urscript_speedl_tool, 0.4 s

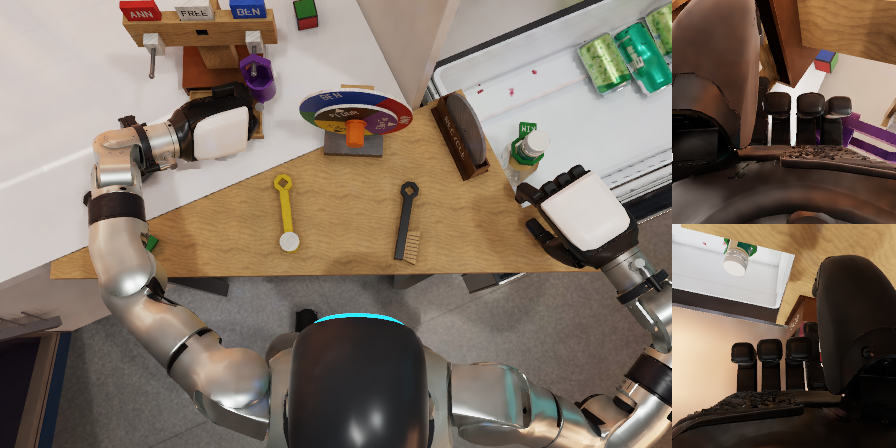R 283 801 164, -57 81 16, -48 -49 73, 31, tips -64 77 186, -70 126 191, -56 85 122, -74 95 116, -93 101 109. L -179 854 352, 9 76 64, -98 -5 20, 34, tips -25 -69 196, -26 -124 202, -29 -83 134, -49 -87 131, -70 -93 128. Camera 878, 0 98 18, 100 0 0

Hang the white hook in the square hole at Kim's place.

speedl(in_tool([0.000, 0.000, 0.000, 0.00, 0.00, 0.00]), a=5) # right
rq_move(162) # right
set_thumb([0.000, 0.000, 0.000]) # right
set_index([0.000, 0.000, 0.000]) # right
set_middle([0.000, 0.000, 0.000]) # right
set_ring([0.000, 0.000, 0.000]) # right
set_little([0.000, 0.000, 0.000]) # right
speedl(in_tool([-0.001, 0.001, 0.000, 0.00, -0.01, 0.01]), a=5) # left
rq_move(255) # left
set_thumb([0.001, -0.021, -0.009]) # left
set_index([0.002, 0.023, -0.012]) # left
set_middle([0.000, 0.000, 0.000]) # left
set_ring([0.000, 0.000, 0.000]) # left
set_little([0.000, 0.000, 0.000]) # left
